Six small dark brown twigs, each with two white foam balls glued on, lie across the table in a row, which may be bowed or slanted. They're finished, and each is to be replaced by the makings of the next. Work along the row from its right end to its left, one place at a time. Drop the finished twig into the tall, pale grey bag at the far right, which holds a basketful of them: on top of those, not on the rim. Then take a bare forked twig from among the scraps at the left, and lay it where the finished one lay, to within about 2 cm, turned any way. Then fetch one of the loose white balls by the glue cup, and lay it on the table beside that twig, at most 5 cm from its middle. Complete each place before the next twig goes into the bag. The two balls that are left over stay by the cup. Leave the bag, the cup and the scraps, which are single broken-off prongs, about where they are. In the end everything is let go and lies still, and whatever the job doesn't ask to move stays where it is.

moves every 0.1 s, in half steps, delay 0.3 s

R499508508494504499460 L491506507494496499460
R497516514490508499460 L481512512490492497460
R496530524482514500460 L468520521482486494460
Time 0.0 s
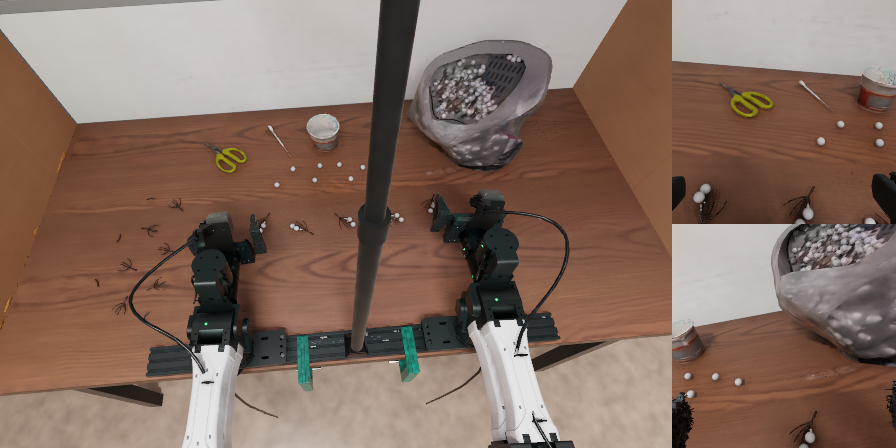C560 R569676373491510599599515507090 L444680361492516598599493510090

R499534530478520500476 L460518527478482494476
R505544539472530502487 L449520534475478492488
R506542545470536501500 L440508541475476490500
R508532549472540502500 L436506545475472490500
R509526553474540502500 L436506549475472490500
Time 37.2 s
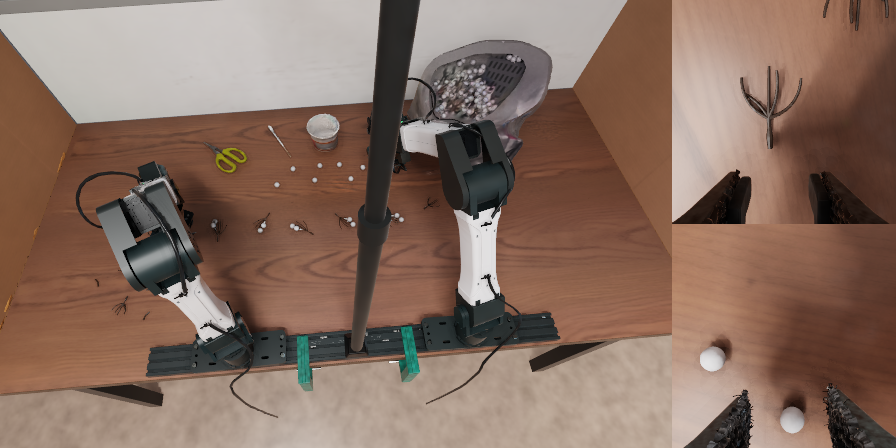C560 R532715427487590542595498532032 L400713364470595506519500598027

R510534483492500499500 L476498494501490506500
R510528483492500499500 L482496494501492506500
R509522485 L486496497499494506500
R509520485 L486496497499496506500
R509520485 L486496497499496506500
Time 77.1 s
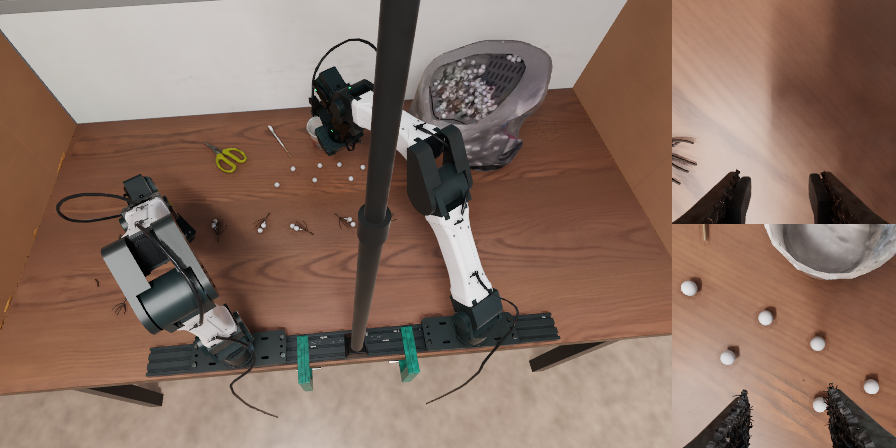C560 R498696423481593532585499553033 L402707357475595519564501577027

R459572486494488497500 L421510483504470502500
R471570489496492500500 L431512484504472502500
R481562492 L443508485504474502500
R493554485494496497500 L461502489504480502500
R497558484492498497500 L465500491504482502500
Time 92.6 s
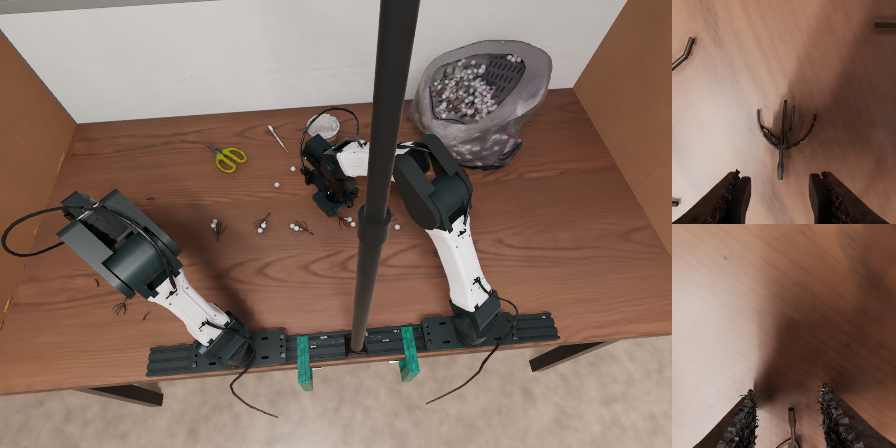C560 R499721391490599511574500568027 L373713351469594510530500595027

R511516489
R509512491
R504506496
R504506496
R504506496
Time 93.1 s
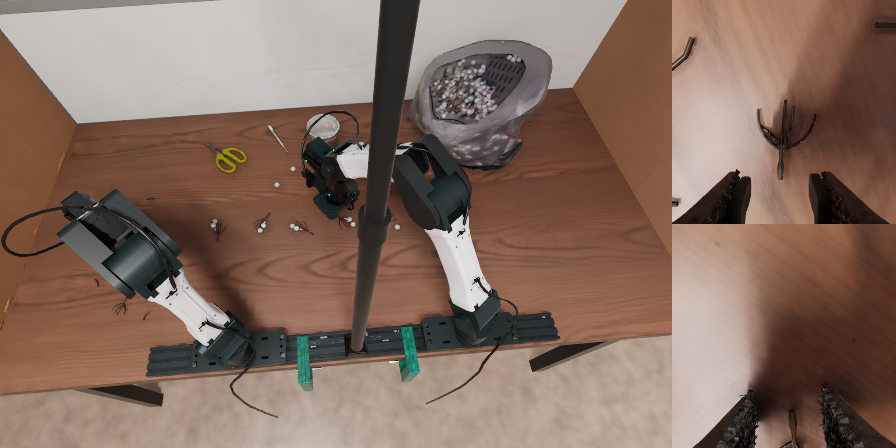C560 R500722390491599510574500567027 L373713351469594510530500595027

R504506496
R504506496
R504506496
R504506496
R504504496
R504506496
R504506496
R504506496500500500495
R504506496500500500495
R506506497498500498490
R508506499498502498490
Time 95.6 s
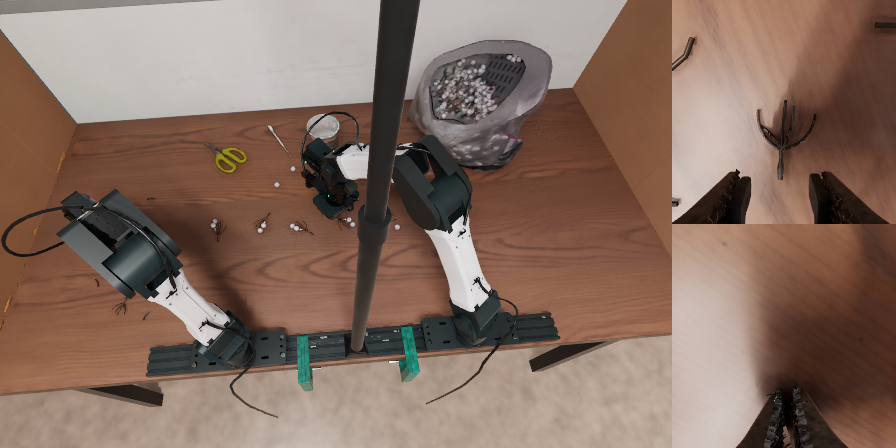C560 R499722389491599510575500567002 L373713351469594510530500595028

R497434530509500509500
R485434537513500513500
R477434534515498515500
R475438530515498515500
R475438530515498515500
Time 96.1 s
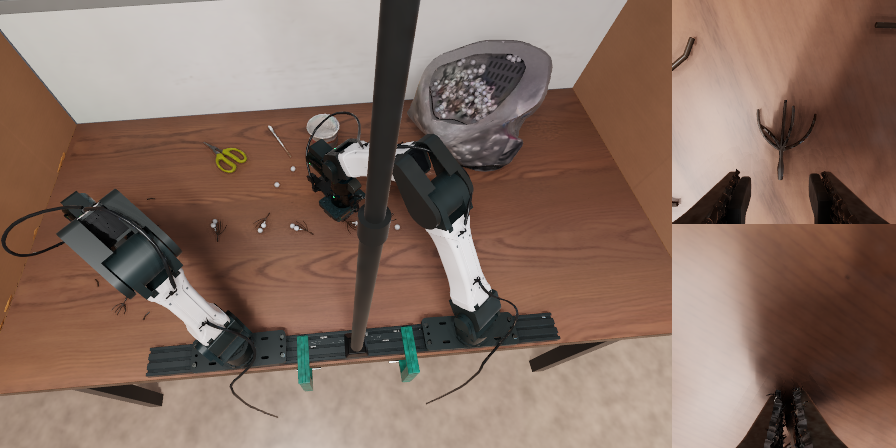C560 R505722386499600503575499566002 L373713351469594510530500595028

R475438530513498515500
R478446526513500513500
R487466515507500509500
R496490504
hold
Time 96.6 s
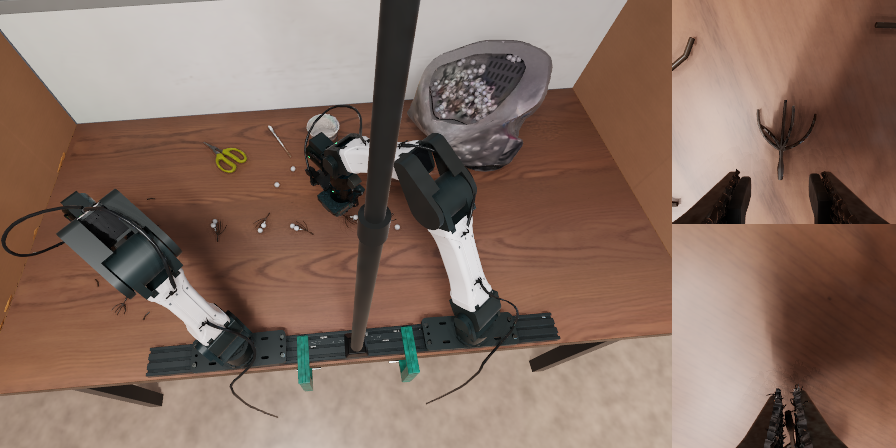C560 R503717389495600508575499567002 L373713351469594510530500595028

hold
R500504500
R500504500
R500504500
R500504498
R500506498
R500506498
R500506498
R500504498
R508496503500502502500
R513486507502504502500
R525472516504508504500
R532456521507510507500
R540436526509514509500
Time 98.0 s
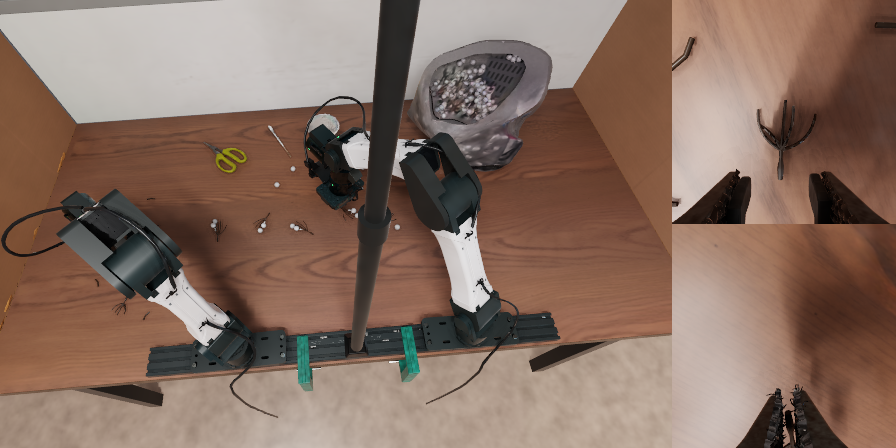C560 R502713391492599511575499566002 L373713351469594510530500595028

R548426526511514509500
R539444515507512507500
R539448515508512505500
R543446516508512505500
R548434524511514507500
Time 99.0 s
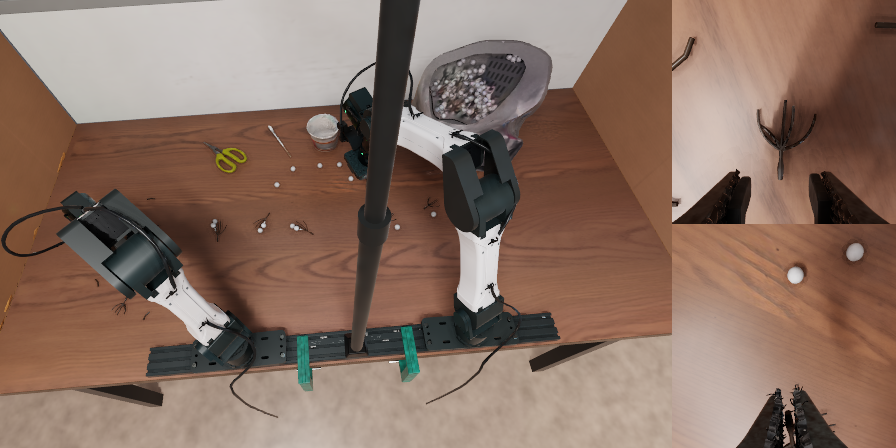C560 R519695403488597523586499551002 L373713351469594510530500595028

R536430527513514507500
R545420534515516507500
R534430527515514507500
R534428525515512507500
R538428523514514505500
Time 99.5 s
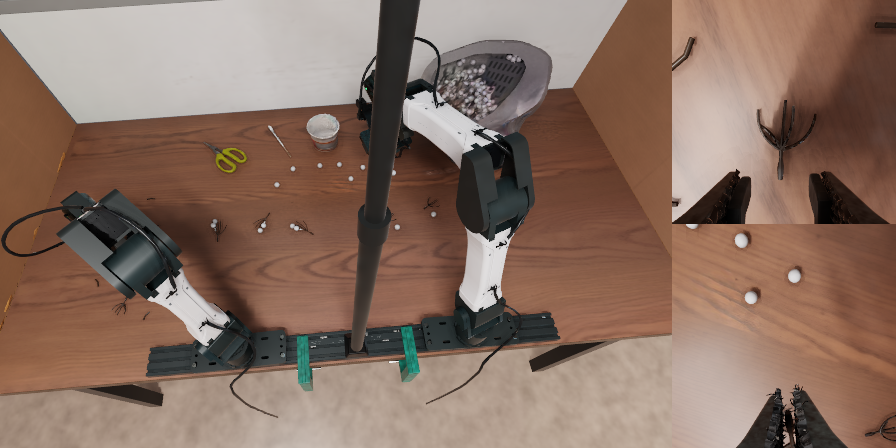C560 R527684410487594530591499542002 L373713351469594510530500595028

R547420532516518505500
R536432525516514505500
R538434525516514505500
R544436526514516505500
R555426535518520506500
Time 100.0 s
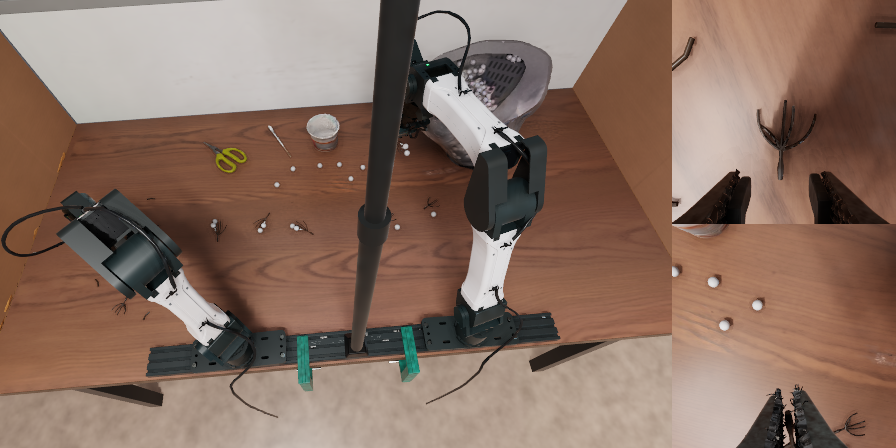C560 R536672417487591539594499534002 L373713351469594510530500595028

R540446526514514505500
R540458524510514503500
R546464528510516503500
R561464541514518503500
R568478546512520503500
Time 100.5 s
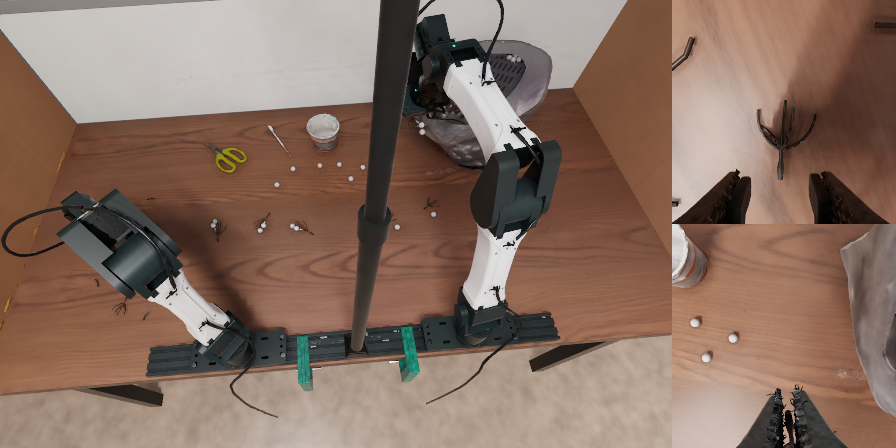C560 R545661423489587548597499525002 L373713351469594510530500595028

R570494550510518503500
R568504552510516503500
R566514552510516503500
R564520550510516503500
R564526548510516501500
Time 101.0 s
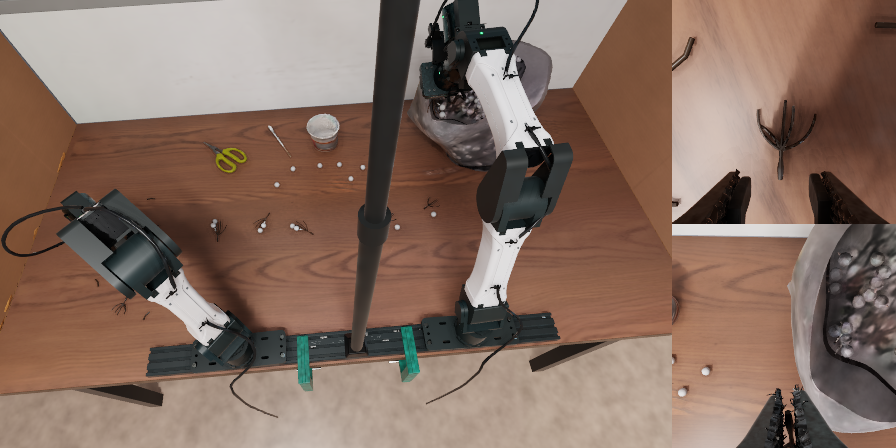C560 R558654431493581558599499513002 L373713351469594510530500595028

R566536544506516501500
R567548540502516500500
R569558540500516502500
R563558538500514502500 L502512500
R555554533500514502500 L502522500
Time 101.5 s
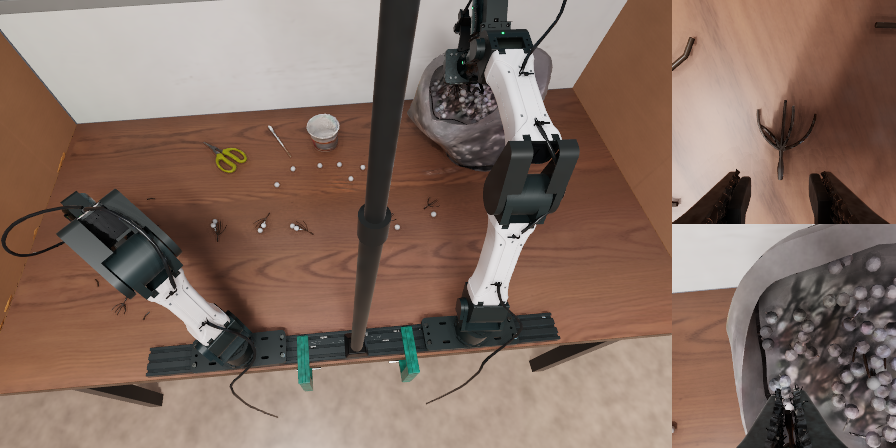C560 R573652442500573569600499501002 L373713351469594510530500595028

R544550526498510502500 L504532496500498498500
R525546514496506502500 L509532493
R521542512496506502500 L509530493
R519538512496506502500 L506526495
R521542514496506502500 L506526495
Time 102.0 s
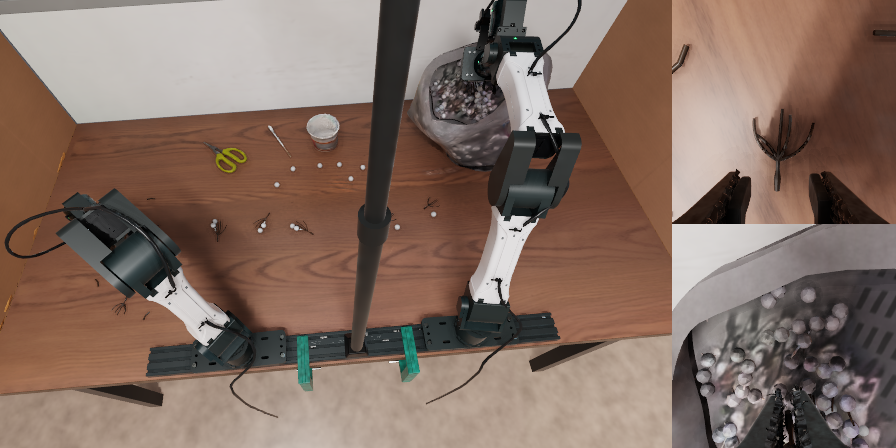C560 R585655450506569572600499492002 L372715351467594511530499595028

R521542514496508502500 L508526495
R517536512496506502500 L508524495
R517532510498506502500 L508522497
R519530512498508502500 L508522495
R519532512498508502500 L506522495
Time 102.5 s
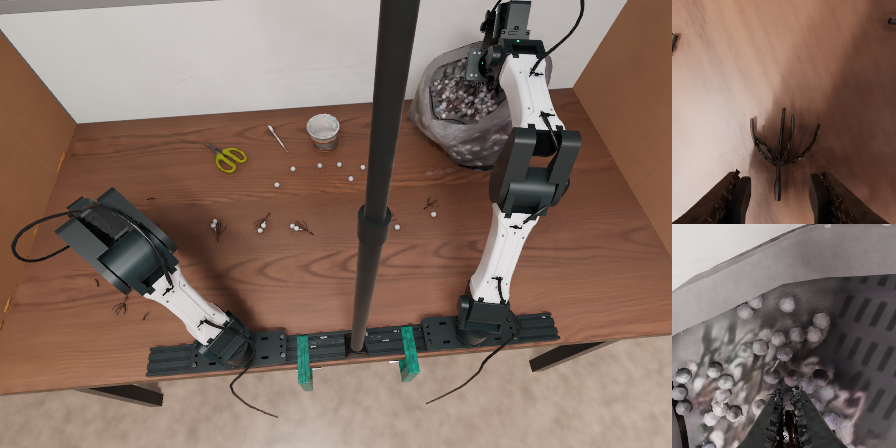C560 R589657452508568573599499490002 L373718351468594511530499595028

R513534509496506502500 L506520495
R509530507496506502500 L508516497
R506526503496506502500 L508514497
R506522503496504502500 L506512497
R506522503496504502500 L506512495
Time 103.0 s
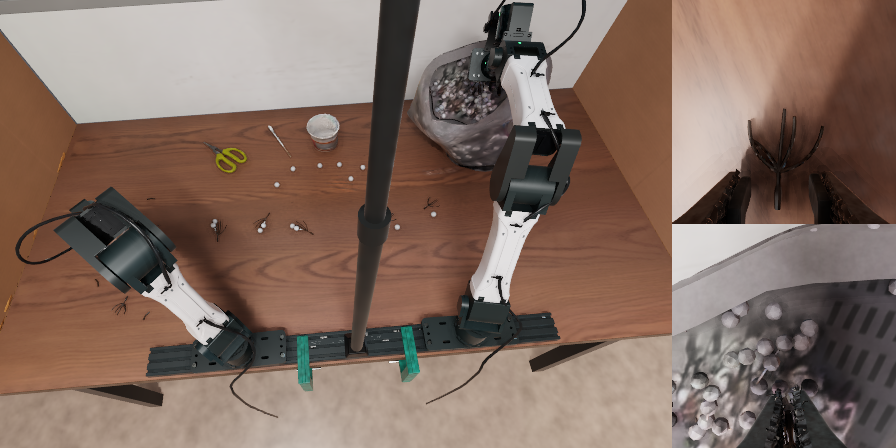C560 R591658454509567574599499489002 L373720351468594511530499595028

R504524502496504502500 L506512495
R504520502 L506510497
R502514502 L504506498
R502510500
R502506498
R500504498
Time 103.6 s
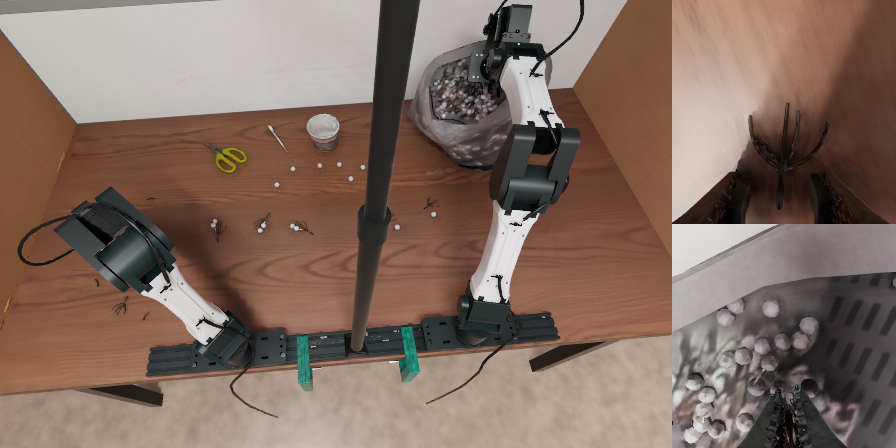C560 R592660454509568573599500488002 L373721351469594510530500595028

hold
hold
R500504498
hold
hold
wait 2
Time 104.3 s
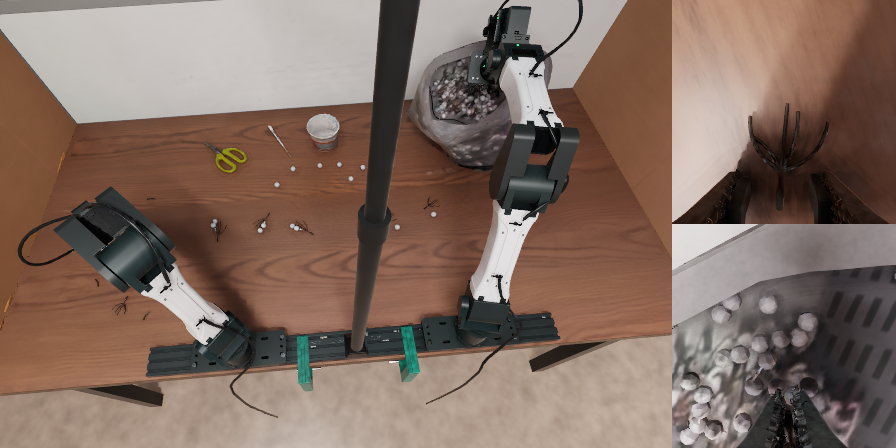C560 R592661454510568573599500487001 L373721351468594510530500595028

hold
R500498500502500500532 L502502498498500500495
R500498500500500500532 L502502498498500500495
R500498498500500500517 L500502498498500500490
R500494500 L500502496498498500490
R500494500 L500502498498500500490
R500494500 L502502498498500500493
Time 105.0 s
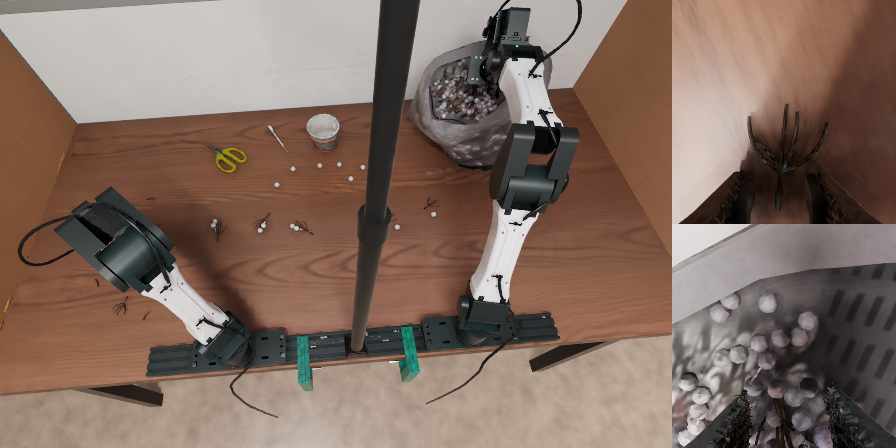C560 R592662454510568573599500487033 L373721351468594511530499595022

R500494500 L502502498498500498494
R500494500 L502502498500500498495
R500494500
R500494500
R500494500
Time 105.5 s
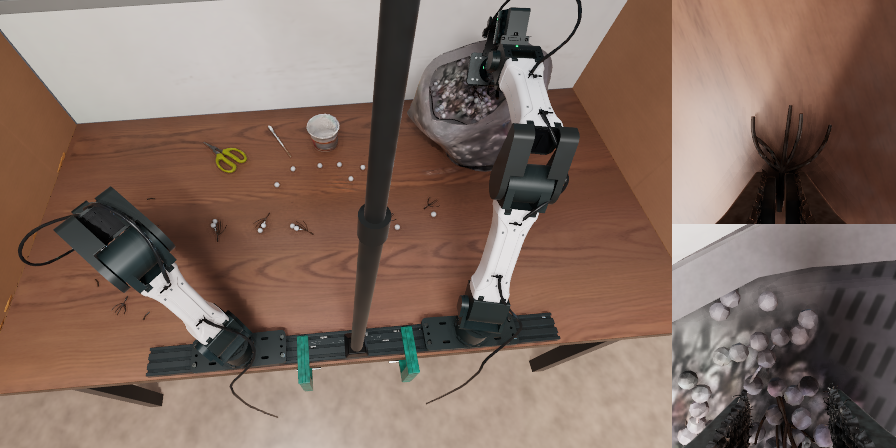C560 R592662454510568572599500487033 L373721350468594510529500596003

R500494500
R500490502 L502496502
R500486502 L500492504
R500474504 L497480506
R499464508 L497468506
R489452507 L505448510
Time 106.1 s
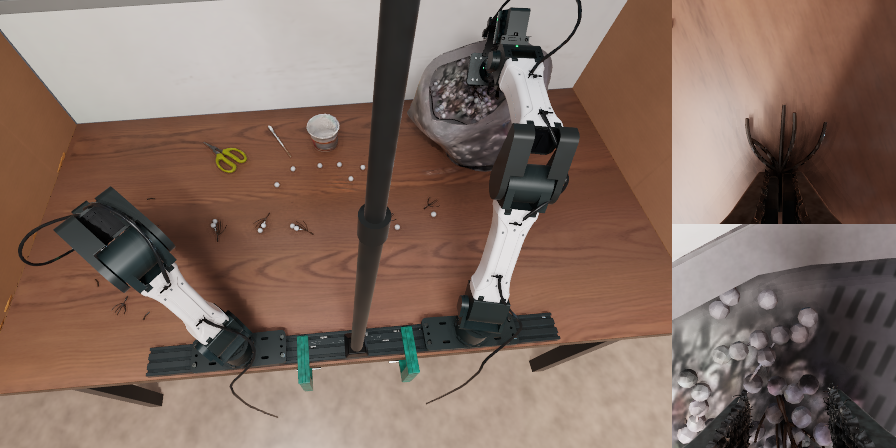C560 R592662454510569572599500487033 L373721350468594509529501596002

R481450506 L511428515505500506500
R481472506 L498430518509500511500
R487492509 L482434527513500517500
R485510509 L476446524511500515500
R485514509 L476452522509500515500
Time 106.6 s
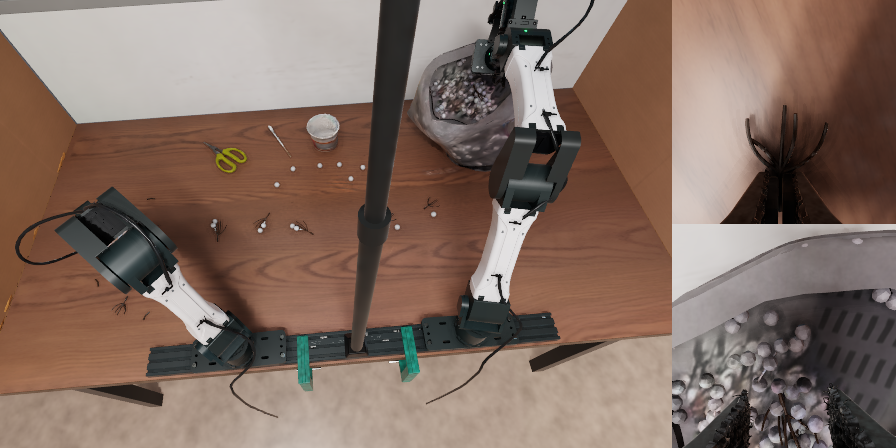C560 R592652453510568573599500486033 L378720348475597505529503596002

R485514509 L476450524511500515500
R483512509 L474450524511500517500
R485510507 L474454522509500515500
R492504505 L479466516507500511500
L487484507503500506500
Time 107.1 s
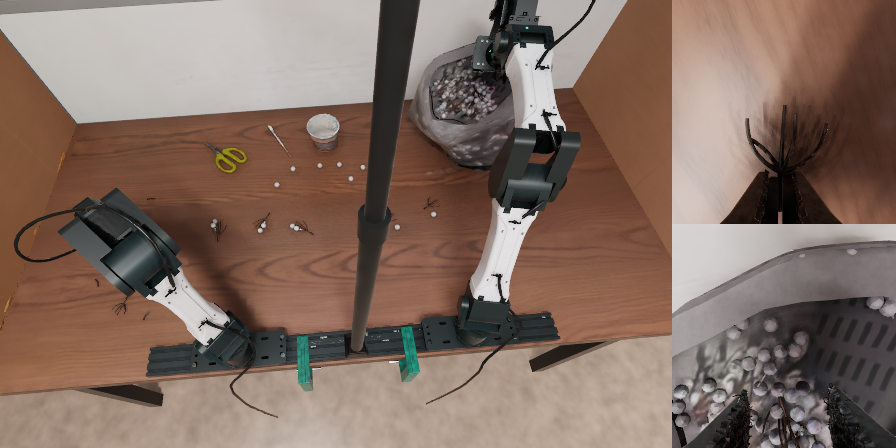C560 R592651453511568573599500486033 L379718348474596506529502596002

L496496500
L496498498
hold
hold
hold
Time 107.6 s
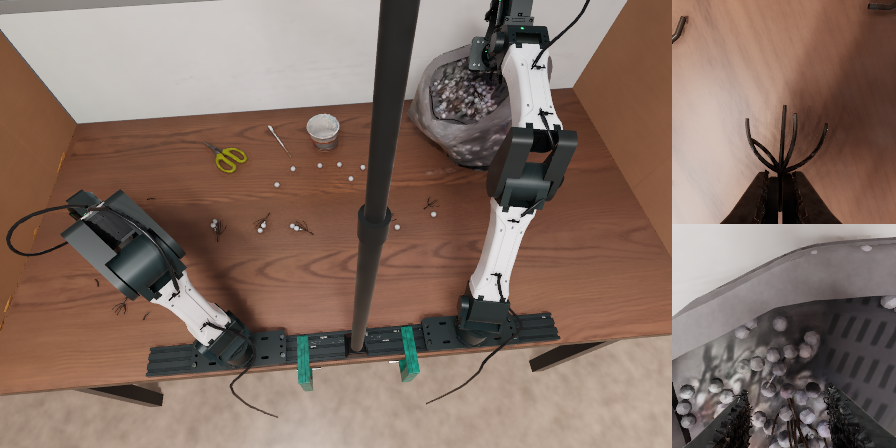C560 R590652454510568573599500486033 L376713351469595510530499596002

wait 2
L510496499498504500500
L522492502498510500500
L541486508498518500500
L561488509496526498500
L582494507495534494500
L592498508493538493500
L599504511495542494500
L601508515495542492500
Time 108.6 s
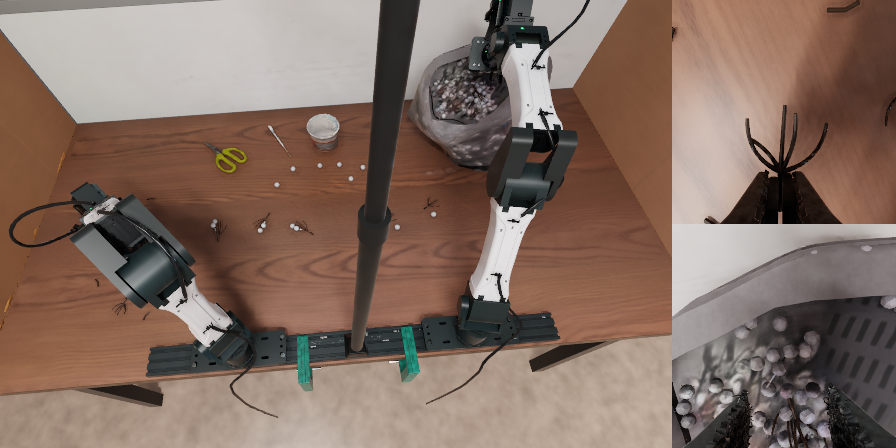C560 R590652454510568573599500486033 L380708354467593515537499593002

L603516513495542492500
L603518513495544492500
L603520511495544492500
L601520511495544492500
L604522509493542489500
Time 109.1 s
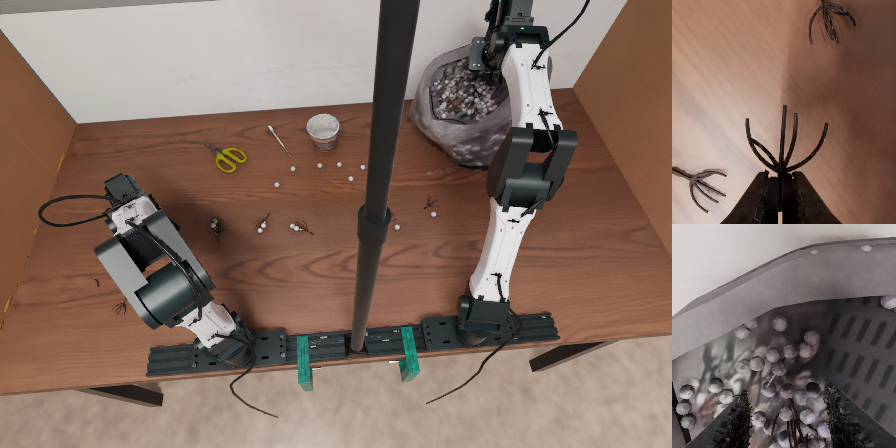C560 R590652454510568573599500486033 L396705358469593521559501581001

L604522507493542489500
L604522507493542491500
L602520507493542491500
L602522505491542491500
L600522503491540491500
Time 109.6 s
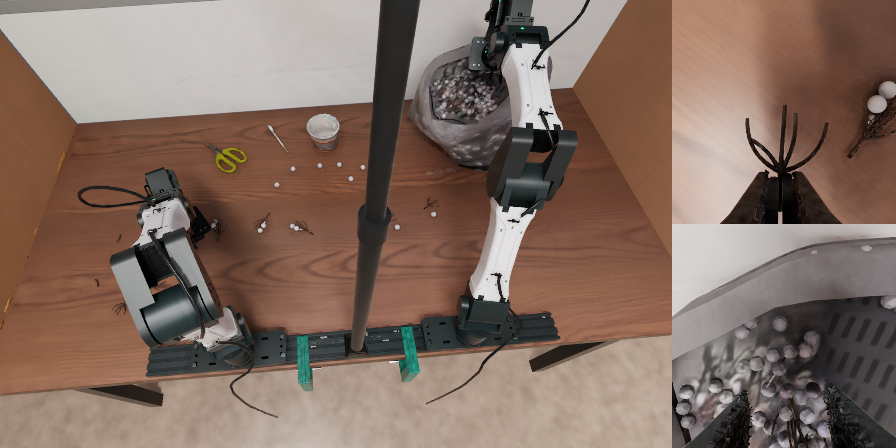C560 R590652454510568573599500486033 L414704363476593529578501562001

L598522501491540493500
L598522501491540493500
L597522498491540493500
L595522498490540495500
L594522500490540495500
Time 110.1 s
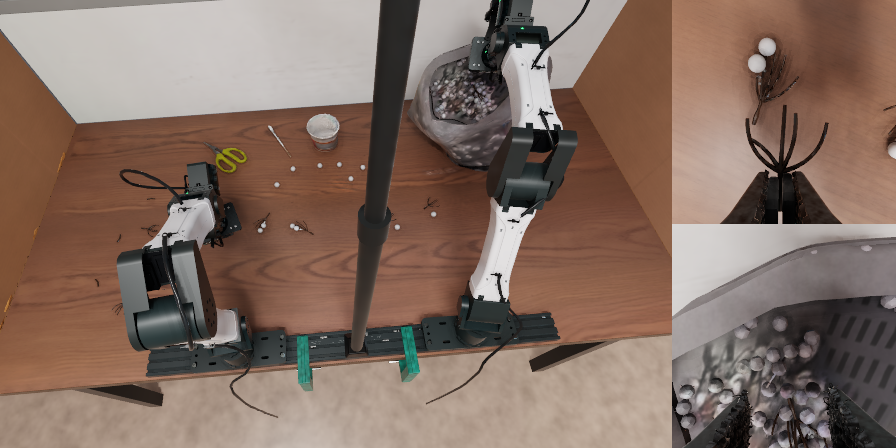C560 R590652454510568573599500486033 L433704368484593534592501539001

L594522504490540495500
L592522508488540495500
L593516514490542495500
L595510520494542495500
L595510520494542495500
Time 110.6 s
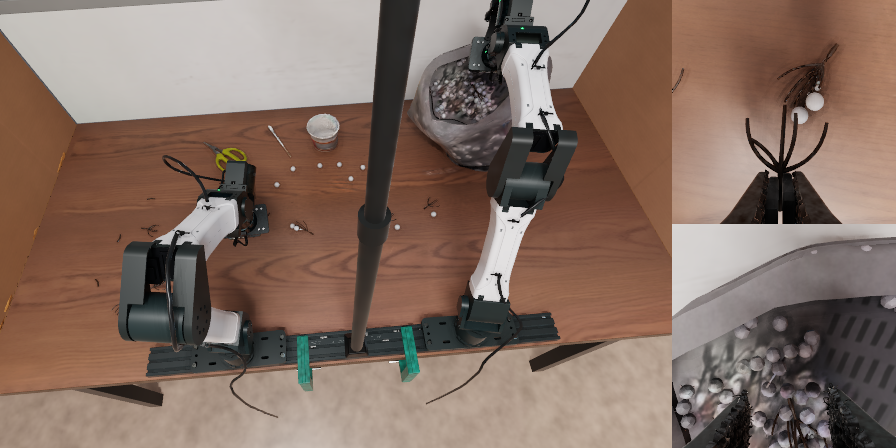C560 R590652454510568573599500486033 L451705370494593535599502513001

L595512518494542497500
L595514516492542497500
L595514516492542497500
L595514516492542497500
L595514514492544497500
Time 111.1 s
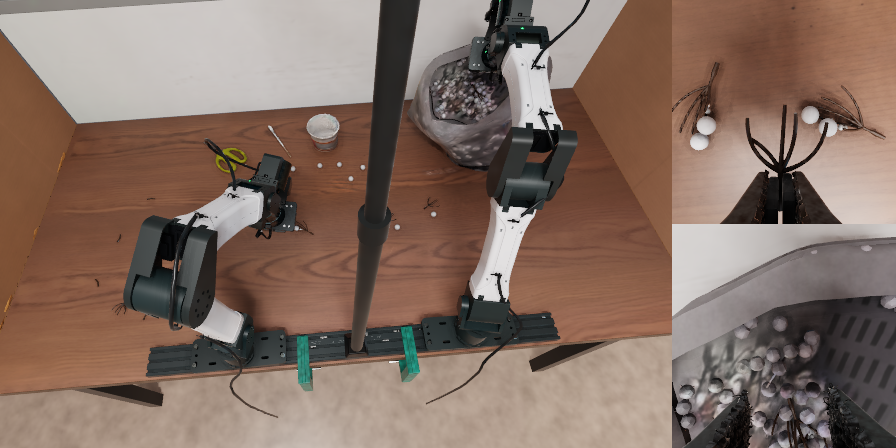C560 R590652454510568573599500486033 L468705374503594535599502487001

L597514514492544497500
L595522512492544497500
L595528510492546497500
L582546507492536499500
L566554504492524499500
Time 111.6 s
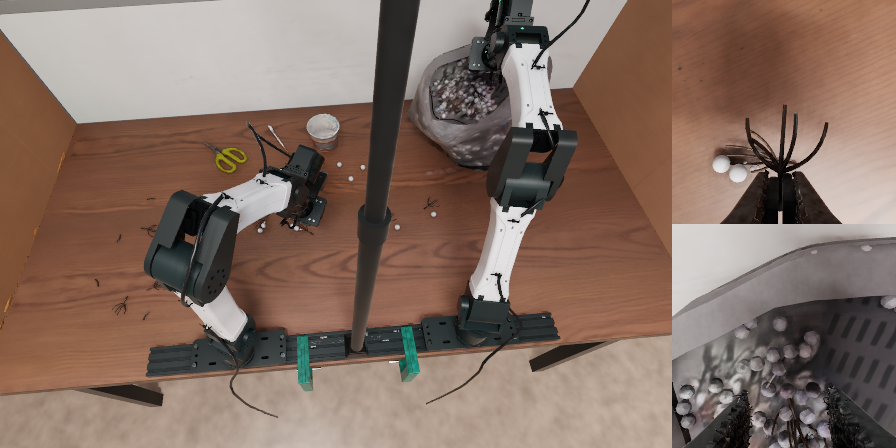C560 R590652454510568573599500486033 L486705379511594533593502463001

L550556498490516499500
L533544495490510499500
L527540494492508497500
L525540494492506497500
L521546490490506499500
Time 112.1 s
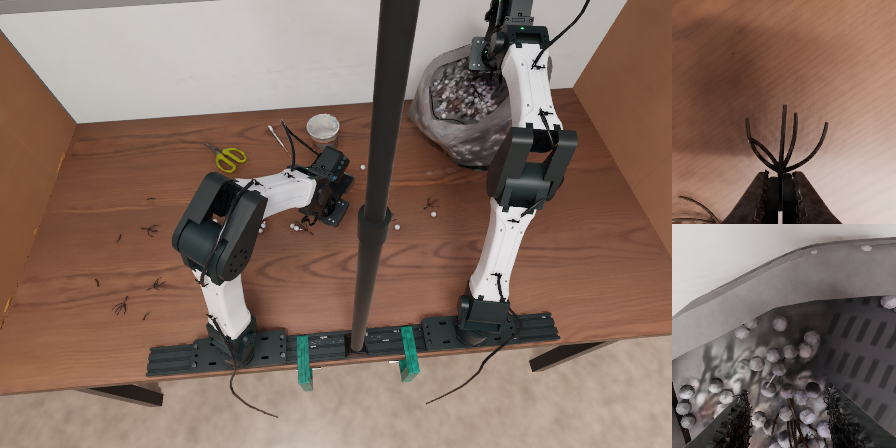C560 R590652454510568573599500486033 L498711382516594531586502448001

L517548487488506499500
L515544487490504499500
L515542485490504499500
L516544483488504499500
L512548481488504501500
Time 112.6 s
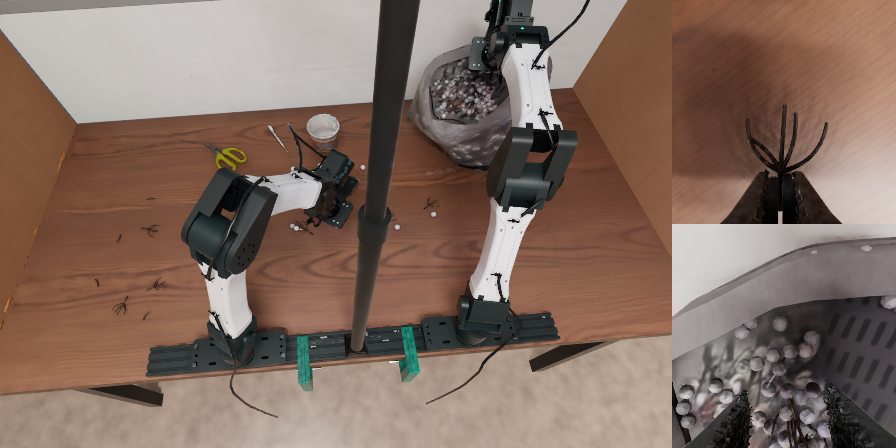C560 R590652454510568573599500486033 L501714383517593532585502447001

L510544481488502501500
L508538481488502501500
L504534480488502501500
L504532482488502501500
L504532482488502501500
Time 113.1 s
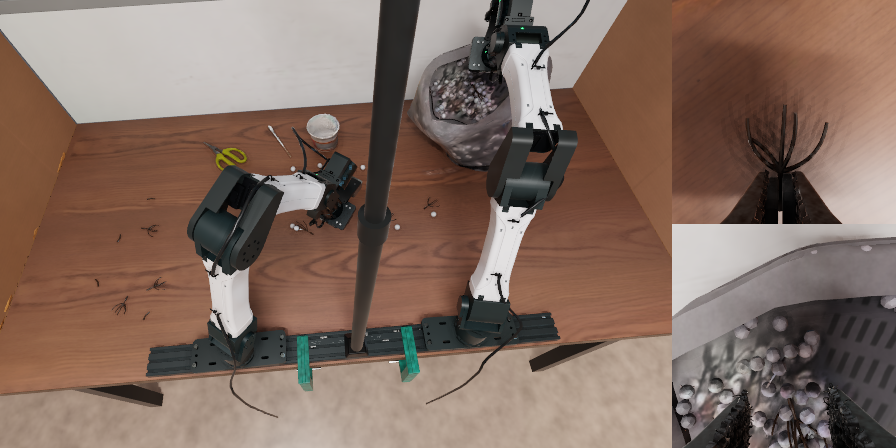C560 R590652454510568573599500486033 L503717384518593532584502446001

L504532482490502501500
L505524484490502499500
L505514488494502497500
L503508492
L501506494
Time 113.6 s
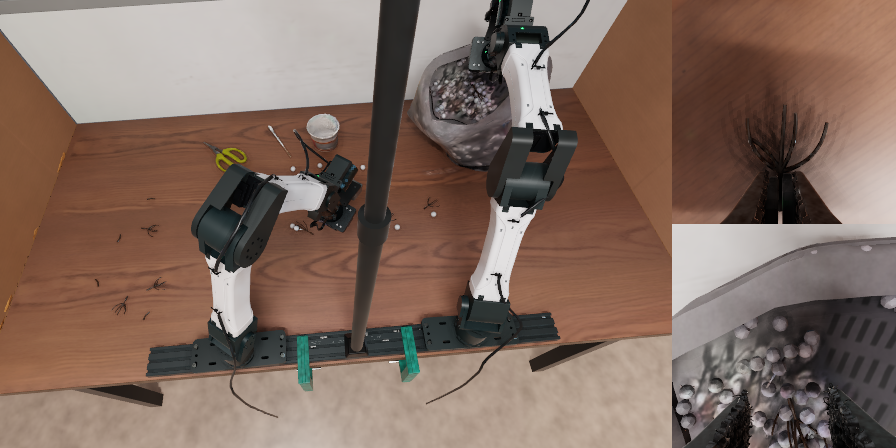C560 R590652454510568573599500486033 L503719383517594529584502446001

L498506496
L496506496
L496504496
L496504498
hold
